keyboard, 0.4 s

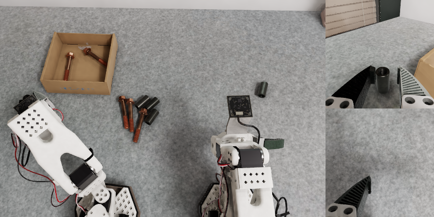R 124 521 182, -2 88 48, 100 2 1, 111. L -303 519 278, -68 17 71, 72 -1 69, 27. Camera 566, -1 90 44, 100 2 0

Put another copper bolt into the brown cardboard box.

L> d27 r41 s2 k9 e3 l10 x7
